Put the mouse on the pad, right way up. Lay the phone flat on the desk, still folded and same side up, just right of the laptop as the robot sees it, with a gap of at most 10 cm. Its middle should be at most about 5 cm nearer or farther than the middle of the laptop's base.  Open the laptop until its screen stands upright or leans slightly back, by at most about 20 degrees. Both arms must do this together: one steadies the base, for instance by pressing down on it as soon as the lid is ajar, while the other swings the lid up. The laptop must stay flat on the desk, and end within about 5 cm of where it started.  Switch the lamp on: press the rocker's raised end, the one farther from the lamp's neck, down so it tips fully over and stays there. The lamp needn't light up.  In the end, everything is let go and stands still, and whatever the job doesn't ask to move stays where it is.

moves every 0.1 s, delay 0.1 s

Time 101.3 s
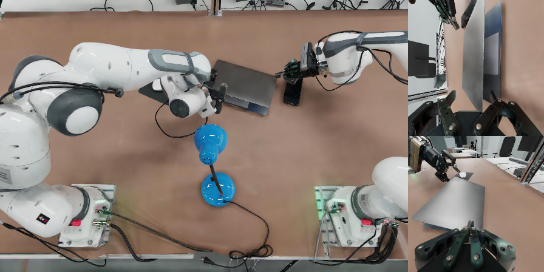C572 R576748397424563513518501598000e676630318 L507745388536566566483574435085e415621309

R522497478501500504500 L506499505
R518498476502500505500 L506499505
R513499473502499506500 L506498505
R510500467502498507500 L506498505
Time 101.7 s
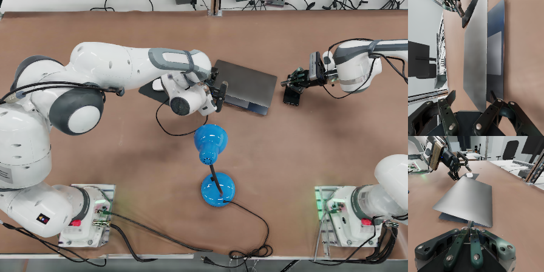C572 R582748386421561510514501599000e683630312 L508744390537566566482574436085e415622309

R507500478502500506500 L505498504
R502501479502501507500 L504498503
R496502478502501507500 L504498503
R492503476503501507500 L504497503
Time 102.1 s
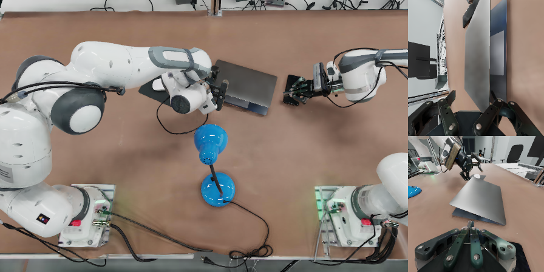C572 R583749374418557507509502600000e689631308 L508744391537566566482575436085e415623310

R494503483503502506500 L504498502
R492503489503503505500 L504498501
R492503495502503505500 L503499500
R491503499502503504500 L503500499
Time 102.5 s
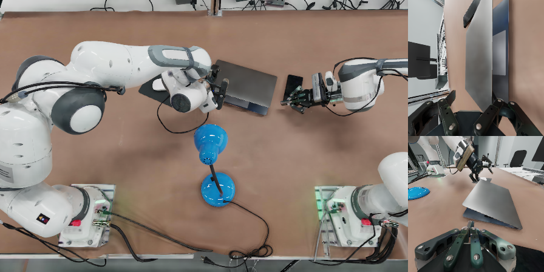C572 R579750364415553504506501600000e694635306 L509743392537566566482575436085e415623310

R492503502502504503500 L503500499
R495503505502504502500 L503500499
R496503507502504501500 L503500499
R496503509502504501500 L503499499
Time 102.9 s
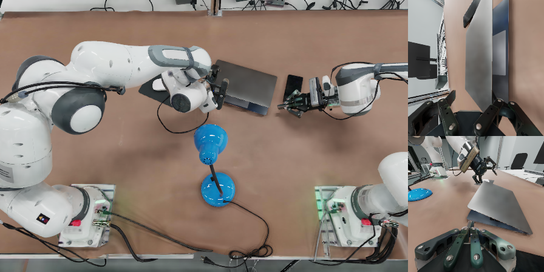C572 R576751360414551503505501600000e696639306 L509743392537566566482575436085e415623310

R496503510502504501500 L503499499
R495504510502504501500 L503499499
R494504510502504500500 L502499499
R495504511502504500500 L502500499
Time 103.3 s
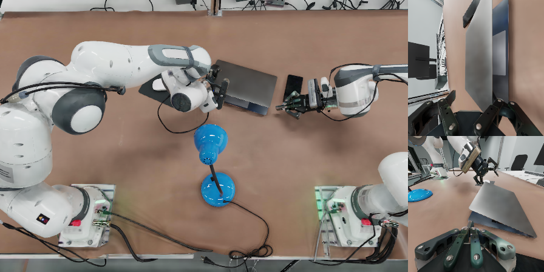C572 R574751359413550503504501600000e697641307 L509743392537566566481574436085e416623310

R497504512501504500500 L502500499
R499504512501504500500 L502500499
R501504513501504499500 L502500499
R502505514501504499500 L502499499
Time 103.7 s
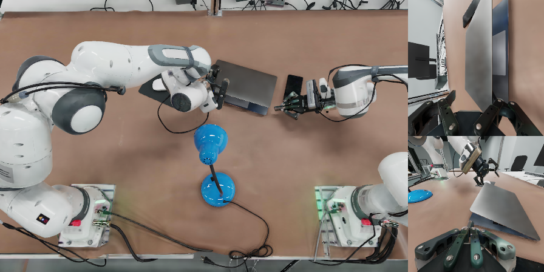C572 R572751358413549503504501600000e697643307 L509743392537566565481574436085e416623310

R503504513501504499500 L502499499
R502504513501504499500 L502499500
R502504513501504499500
R502504513501504499500
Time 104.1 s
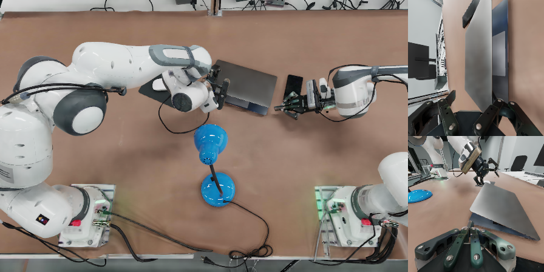C572 R572751358413549504504501600000e697643307 L509743392536566565481574436085e416623309

R502504513501504499500
R502504513501504499500
R501504512501504500500
R500502510
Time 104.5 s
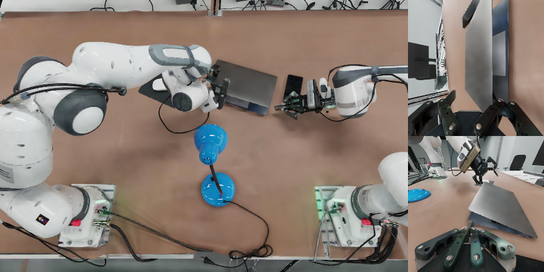C572 R573752359414550505506500600000e697643308 L509743392536567565480574435085e416623309

R500501508
R500501508
R501500508
R501500507
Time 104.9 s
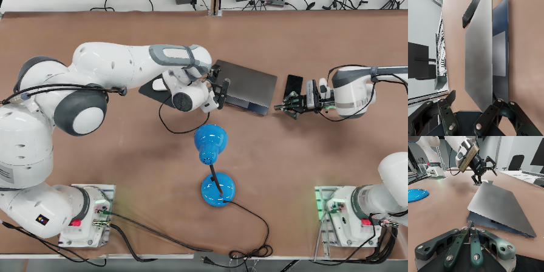C572 R572752360414550506507500600000e698645308 L510743392536567565480574435085e417623309

R501500507
R501500507
R501500507
R501500507
R501500507
R501500506
R500500504
hold
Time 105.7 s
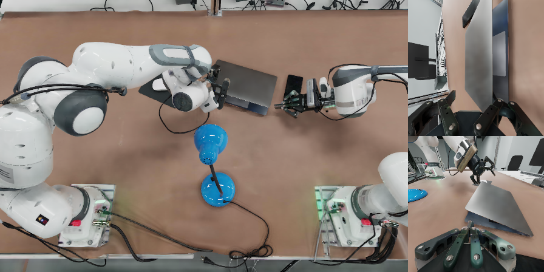C572 R573752361414550508509500600000e698645308 L510743392536567565480574435085e417623309

hold
hold
hold
hold
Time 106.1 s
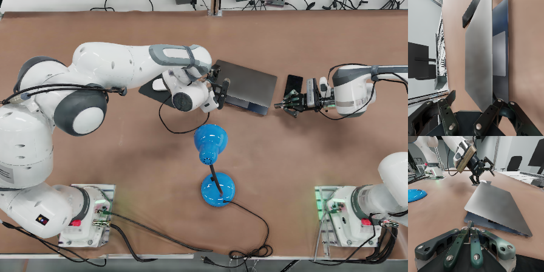C572 R573752362413549508509500600000e698646308 L510743392536567565480574435085e417623309

hold
R493502501
R487503503
R480505505
R477507507
R476508508
R476509508499500500500
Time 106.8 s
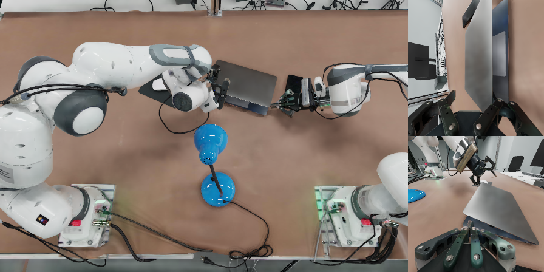C572 R567753363413549507507499600000e695648312 L510743392536567565480574435085e417623309

R481509508
R487510507
R494510506
R499508504
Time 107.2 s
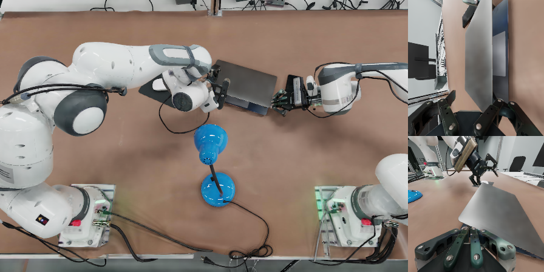C572 R561755364413549506506499600000e692652316 L510743392536567565480574435085e417623309

R499506505
R499506505
R499507504
R499507504
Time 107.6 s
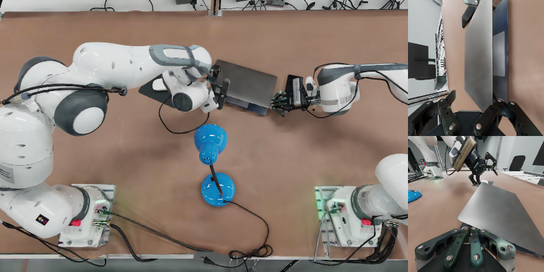C572 R561756364413549506507500600000e692653317 L509743392536567565480574435085e417623309

R499507504
R500507503 L500498500
R500508503 L500498500
R500509503 L500498500
R500510503 L500498500
R500511503 L500498500
R500512503 L500498500
R501513503 L500498500
R501514503 L500497501
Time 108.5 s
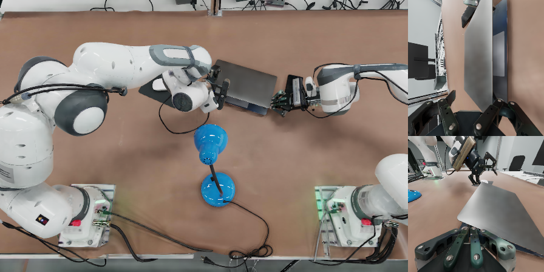C572 R561756364413549506507500600000e692654317 L509744392536567565480574435085e417624309

R501516503 L500497501
R502517503 L500497501
R502519503 L500496501
R503520502 L501496501
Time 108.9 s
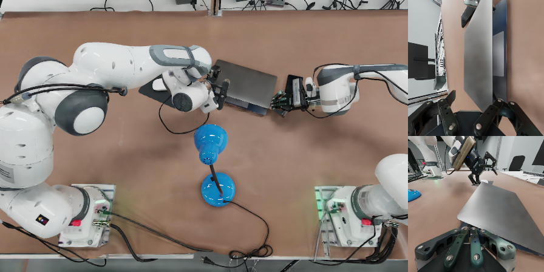C572 R561757364413548506507500600000e692654317 L509744392536567565480573435085e417624309

R503522502 L501496501
R503522502 L501496501
R503525502 L501496501
R504528501 L501496501
